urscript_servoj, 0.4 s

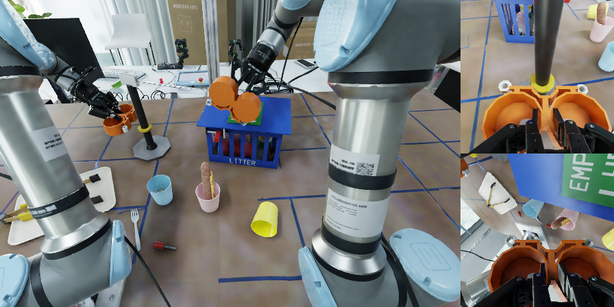R joints 91 -69 75 -51 -55 -8, 458 -71 307, -60 57 -56, -30 -81 -50, 23. L joints -64 -119 -83 -97 57 134, 621 363 163, -12 -66 -74, -99 17 0, 22. Camera -144 -25 651, 73 -3 -68, -6 -100 -2
servoj([1.5955, -1.2046, 1.3014, -0.8939, -0.9555, -0.1437]) # right
rq_move(187) # right
servoj([-1.1249, -2.0765, -1.4442, -1.6878, 0.9991, 2.3417]) # left
rq_move(190) # left

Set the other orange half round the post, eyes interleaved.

servoj([1.6472, -1.2184, 1.2408, -0.9851, -0.9610, -0.2542]) # right
rq_move(254) # right
servoj([-1.1249, -2.0765, -1.4451, -1.6862, 0.9988, 2.3401]) # left
rq_move(254) # left
